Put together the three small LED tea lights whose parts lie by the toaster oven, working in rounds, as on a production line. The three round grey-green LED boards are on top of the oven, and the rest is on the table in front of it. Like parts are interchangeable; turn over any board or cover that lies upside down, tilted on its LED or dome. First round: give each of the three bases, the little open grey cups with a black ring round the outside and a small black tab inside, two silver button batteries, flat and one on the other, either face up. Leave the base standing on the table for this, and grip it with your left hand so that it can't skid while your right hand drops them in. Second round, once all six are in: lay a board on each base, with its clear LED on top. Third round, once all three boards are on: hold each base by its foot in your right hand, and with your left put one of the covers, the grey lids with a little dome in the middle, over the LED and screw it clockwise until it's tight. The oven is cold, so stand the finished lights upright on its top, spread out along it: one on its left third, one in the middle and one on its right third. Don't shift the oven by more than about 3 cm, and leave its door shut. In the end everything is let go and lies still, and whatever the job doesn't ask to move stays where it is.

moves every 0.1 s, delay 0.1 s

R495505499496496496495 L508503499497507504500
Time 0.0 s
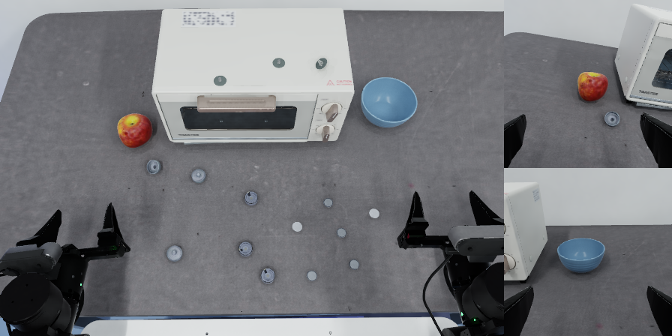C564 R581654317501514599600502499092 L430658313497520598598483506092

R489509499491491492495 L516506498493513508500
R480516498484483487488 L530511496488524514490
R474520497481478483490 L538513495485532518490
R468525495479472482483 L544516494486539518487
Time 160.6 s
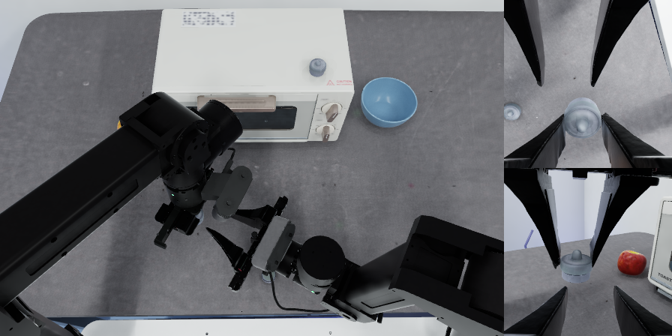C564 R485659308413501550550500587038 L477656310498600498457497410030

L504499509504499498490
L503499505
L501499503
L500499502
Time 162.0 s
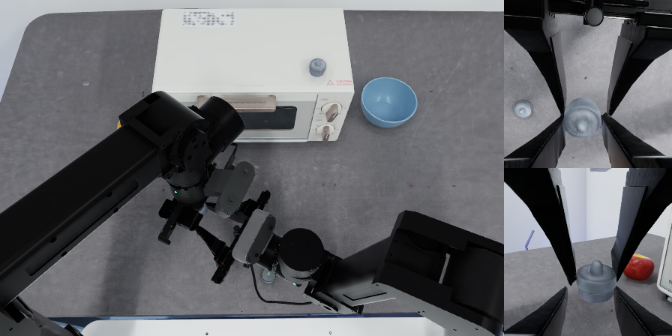C564 R478659311413501549549500587031 L479655312500600501458501409030

R500499501500501500475
R500499501500500500475
R500499501500500500475
hold
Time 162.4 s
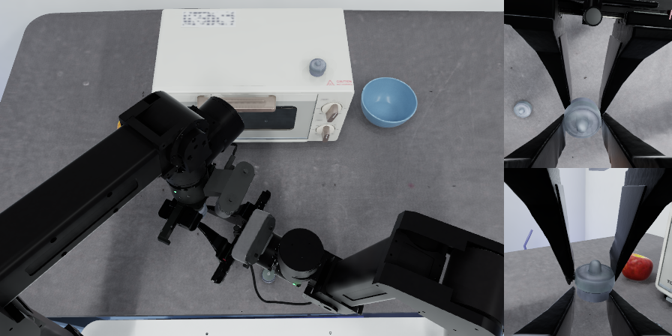C564 R478659311413501549549500587025 L478655312500600501458501409030

hold
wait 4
L501500500500507500490
L500500500500515500490
L500500500500519500490
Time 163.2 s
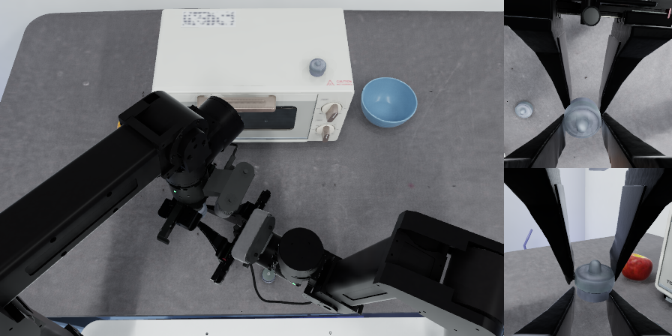C564 R478659311413502550550500587025 L479655312500600502455501411030

L500500500500500500490
R499500497 L500500500500500500490
R499500497
hold
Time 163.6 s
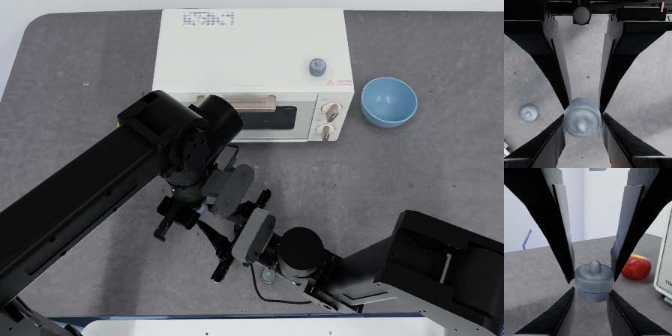C564 R478659311413501550550500587025 L479655313500600502450502413030

hold
L501500501500501500514
L501500501501501500509
L500500501500501500505
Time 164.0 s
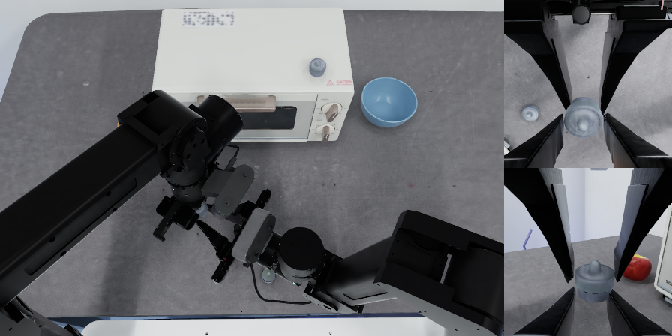C564 R478659311413501549549500587025 L479655313501600502450502414036

hold
hold
hold
L499491499
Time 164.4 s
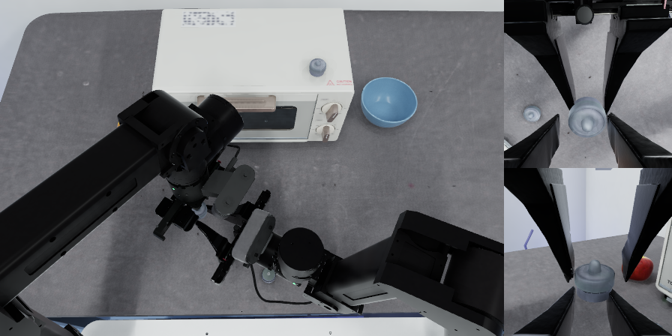C564 R478659311413501549549500587025 L479655313501600502449502414039

L498481499
L495483499501491497500
R500502501 L492491498501483494500
R501502502 L489497498501471490500
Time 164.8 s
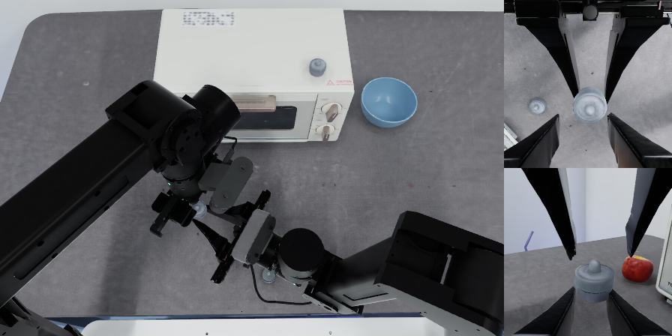C564 R478659311413501549549500587025 L477650313503600505457506410039

R500501502 L490500499503464486500
R505495510498505499490 L489502500502460483500
R509490519497509498490 L489502501502459481500
R515480534495516497490 L490502502501459480500
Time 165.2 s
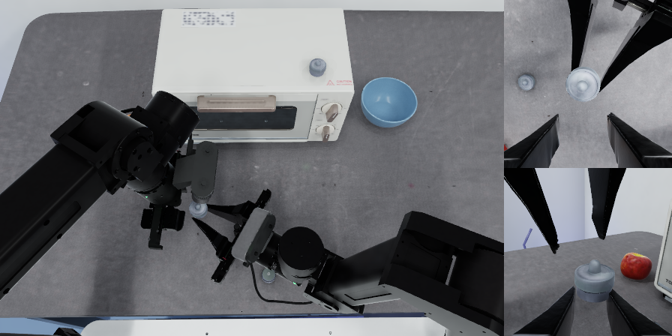C564 R479657313415503553553501585025 L471650313517598514505514401039

R520477543492520495490 L492502502500460479500
R523477548490524493490 L496503501499461478500
R524481548489525492490 L498503501499461477500
R525484548489525492490 L505507497500474482500
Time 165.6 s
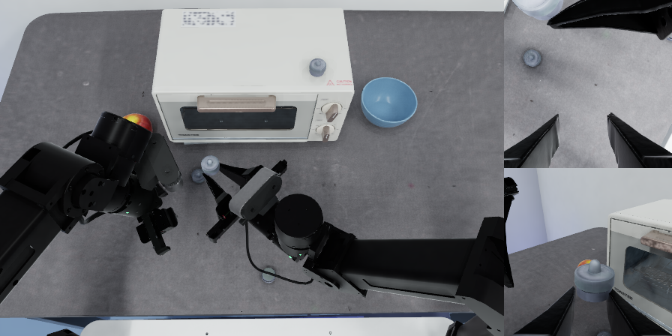C564 R485646330433514573574504567025 L467652311530591527555507417039

R526484549489525492490 L510511494502487487500
R528483554490523493490 L522519488503496491500
R530482559491521493490 L533524483504500492500
R528489557491521493490 L542530479506500492500
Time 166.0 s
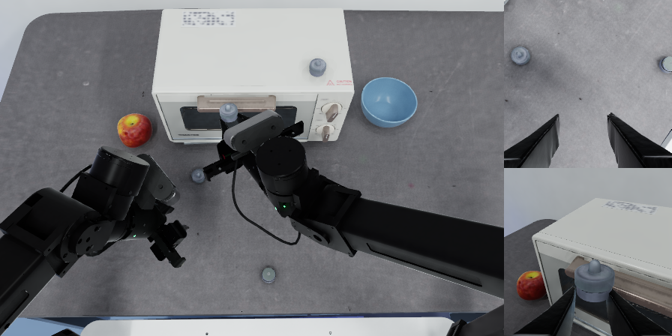C564 R494637352458527587590504542025 L474661306538587531562501421039

R524495552491521493490 L546533478507499492500
R518503539493517494490 L547533479507499491500
R515507530494514496490 L547531480507499489500
R509509520497509498490 L544527483507499489500
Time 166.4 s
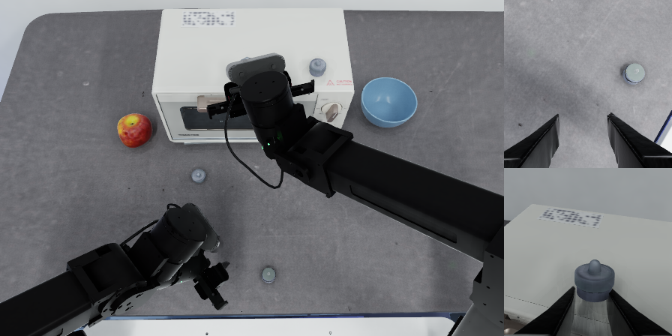C564 R500637368480538591598499522025 L491677295546582535559502419039

R506509513499504499490 L541523485507499490500
R503509510 L531513491506498492500
R501508509 L522507495504498493500
R499504506 L512500500503498495500
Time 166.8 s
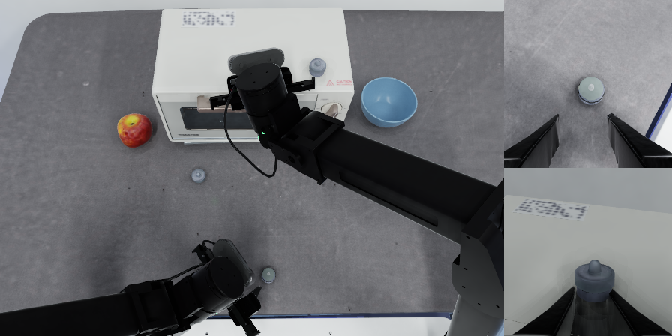C564 R501641372484539590598499518025 L502685289552577538558502418039

R500500503 L505498502502498496500
R500500502 L502496503502498497500
R500500502 L501497502
R500500502 L502497502
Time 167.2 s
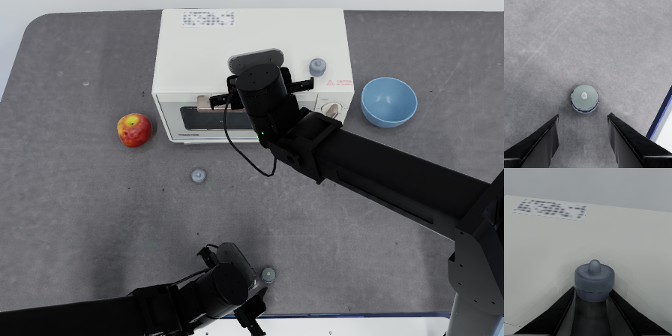C564 R501641372483539591598499518025 L503685289553575539558502419039

R500500502 L501498502
L501498502
hold
hold
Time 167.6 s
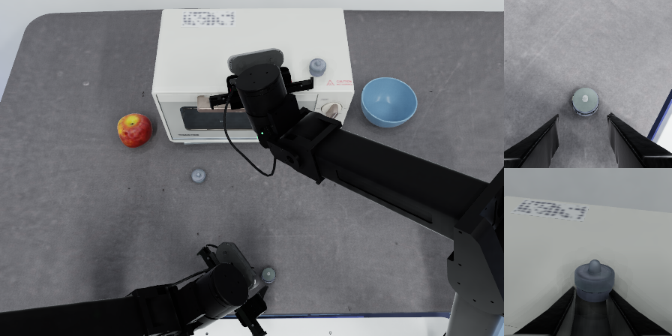C564 R501641372483538591598499518025 L504685289553574540559502419039

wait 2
R501500500500501500514 L505505502
R501500500500500500513 L510510504
R501500500500500500510 L512510506
L512508506
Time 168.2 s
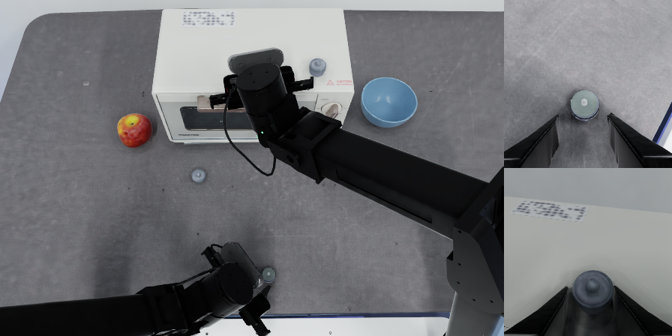C564 R501641373484538591598499518036 L506688290553575540559502419039

R501496493 L510507505
R502492487 L508507505
R502489483 L505503503
R502488484 L503501501
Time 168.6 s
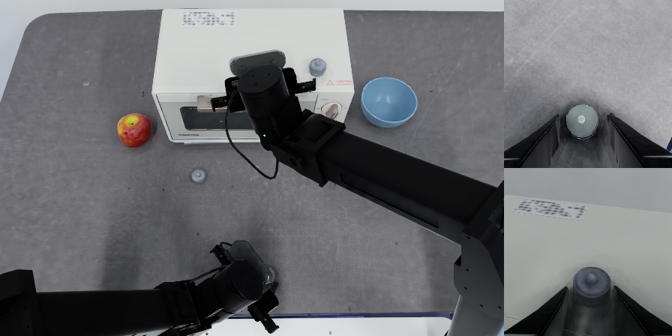C564 R502640370483539591598499519036 L509691292553574541560502420039

R502493490
R501497496
L500500499499501500480
L500500499499501501480
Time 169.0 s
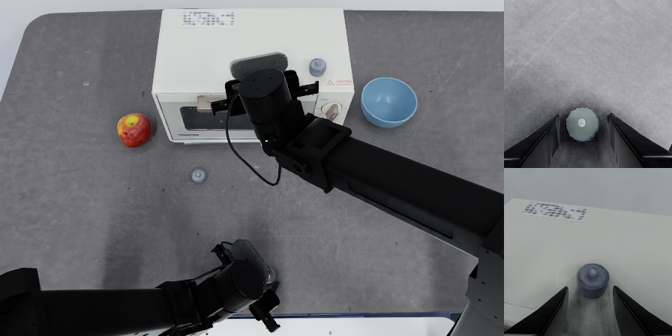C564 R502637367483539591598498519036 L509691292553574541560502420030

L500500499499501501489
L500501499500501501494
L500501499500500500494
L500500500500500500494
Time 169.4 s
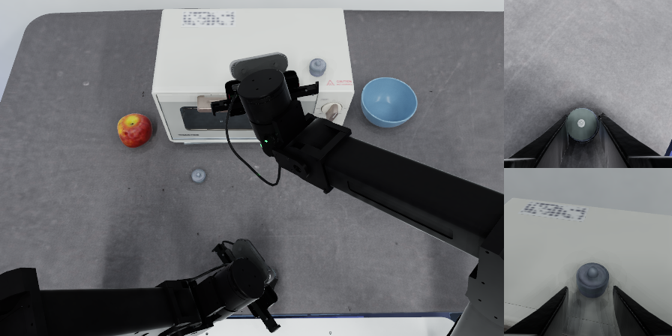C564 R502637367483538591598499518036 L509691292553575540559502419026

L499500501500500500504
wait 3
L498491501
L496481502
R500500489501497501500 L488474508500497500500
R501500478503493502500 L480472513500495501500
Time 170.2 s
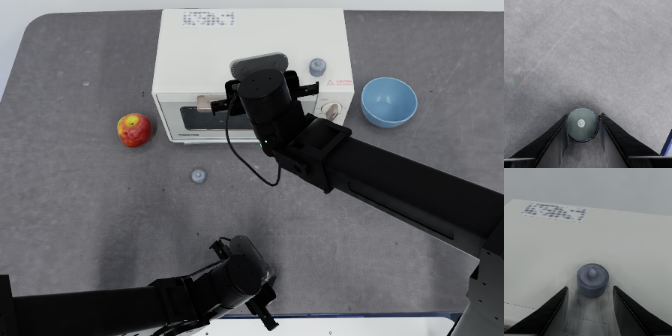C564 R503637366483538591598499519036 L508686293554574541559501419026

R496499460506485504500 L469469519499493502500
R492499446509479506500 L463466523499493501500
R484504438510475507500 L460463525499493502500
R479509436511474508500 L459463524499493502500
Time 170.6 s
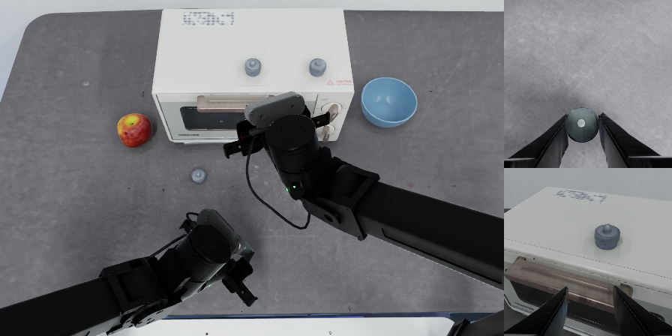C564 R503640345461531587592502540037 L494670303549573547569501427026

R476514440512473509500 L462465521499493502500
R475514445512473509500 L466469519499494502500
R474514450512474509500 L476478513499496501500
R473515453512475509500 L484485508
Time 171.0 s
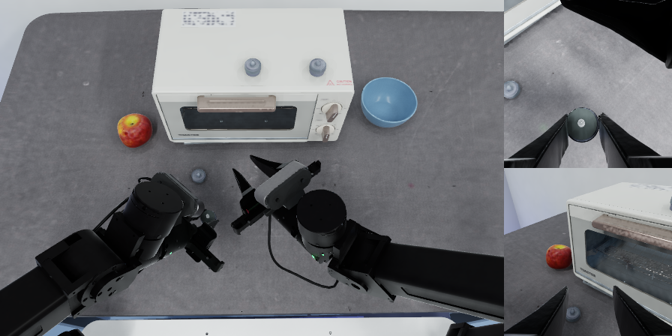C564 R495650323432517572573504568037 L481657311543574552576502435026

R474516458511478508500 L493493502
R475514461510480508500 L498496500
R482508471508485507500 L501497500
R488504480506490505500 L501497500
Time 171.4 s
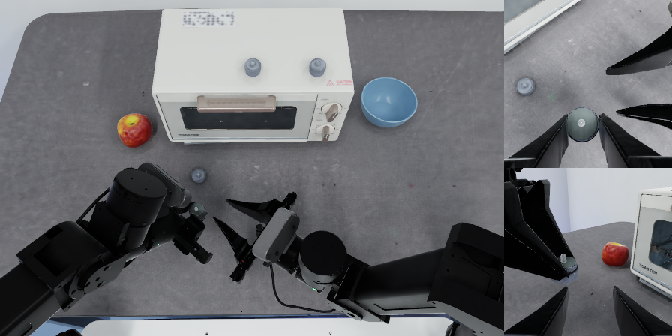C564 R487659309416505554554502584037 L479656312542575551576502435026

R494499490504495503500 L501497500
R498498495502497501500 L501497500
R499498498 L501498500
hold
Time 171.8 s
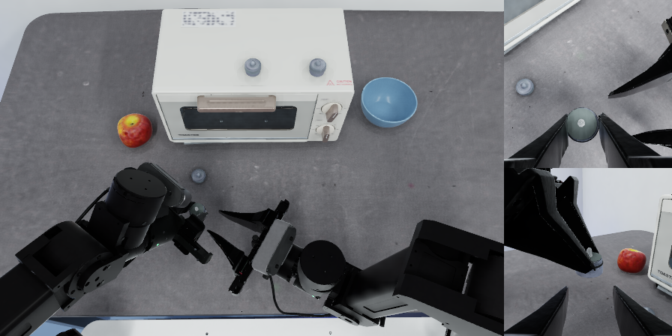C564 R485659307414502551551501586037 L479656312543575551575502434026

hold
hold
hold
hold
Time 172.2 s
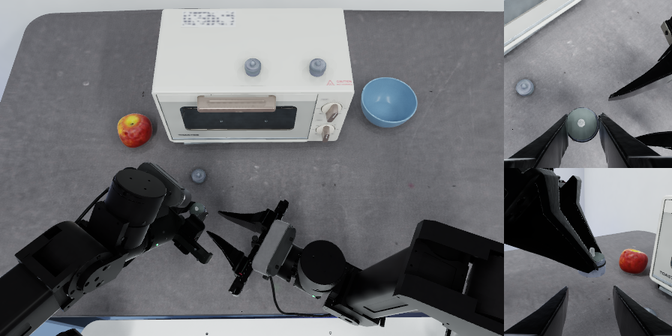C564 R485659306413502550550501587037 L479656312543575551575502434026

hold
hold
R494500503
R487500507
R484502509
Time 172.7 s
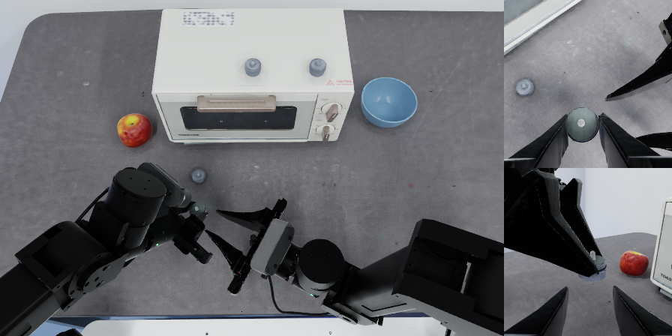C564 R483658308413500550550501587037 L479656312543575551575502434026

R485504508
R487504507
R489504506
R494504503
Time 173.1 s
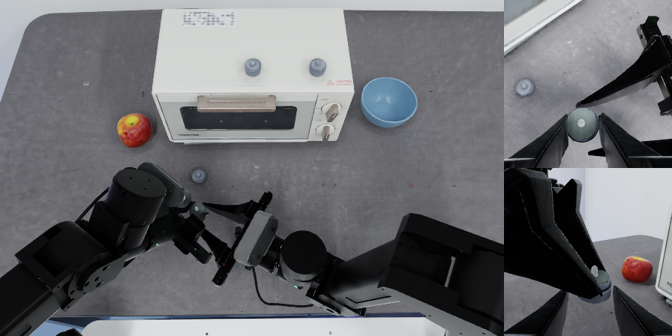C564 R478658310413500550550501587037 L479656312543574551575502434026

R498504501
R500503500500500499463
R500503500500500499463
R499503500500499500475
